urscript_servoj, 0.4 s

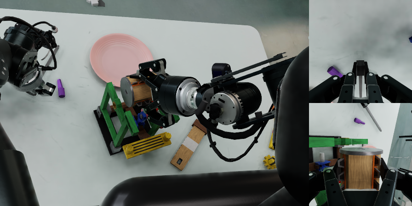R joints 112 -15 -24 115 76 -37 19, 354 9 215, 51 38 -77, 76 21 61, 63. L joints -85 17 48 -56 50 -28 -5, 455 237 35, 23 -8 -97, 43 90 2, 16. Camera 3 203 857, 42 -30 -85, -15 -95 27
servoj([1.9562, -0.2616, -0.4214, 2.0014, 1.3269, -0.6470, 0.3398]) # right
rq_move(72) # right
servoj([-1.4804, 0.2926, 0.8368, -0.9724, 0.8738, -0.4840, -0.0793]) # left
rq_move(208) # left

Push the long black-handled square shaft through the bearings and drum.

rq_move(124) # right
servoj([-1.6657, 0.4537, 0.9102, -1.2547, 1.0997, -0.4344, -0.2243]) # left
rq_move(255) # left
